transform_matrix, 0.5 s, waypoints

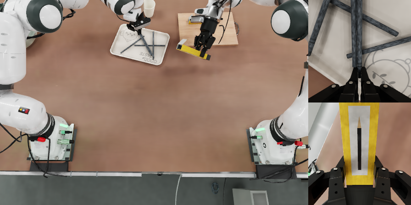R 385 -187 112, -82 29 -49, 57 44 -70, 45. L 592 135 24, -1 -1 -100, -44 90 -1, 7. Camera -222 21 1028, 35 2 -94, 2 -100 -1
right matrix: -0.015 0.566 -0.825 0.385 0.850 0.441 0.287 -0.187 0.526 -0.697 -0.488 0.112; gripper: 0.045
left matrix: -0.898 -0.439 -0.006 0.592 -0.439 0.898 -0.009 0.135 0.009 -0.006 -1.000 0.024; gripper: 0.007

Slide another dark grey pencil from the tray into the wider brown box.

right matrix: -0.016 0.566 -0.824 0.384 0.850 0.441 0.287 -0.187 0.526 -0.696 -0.489 0.112; gripper: 0.005
left matrix: -0.823 -0.562 0.085 0.566 -0.558 0.827 0.068 0.131 -0.108 0.008 -0.994 0.082; gripper: 0.000
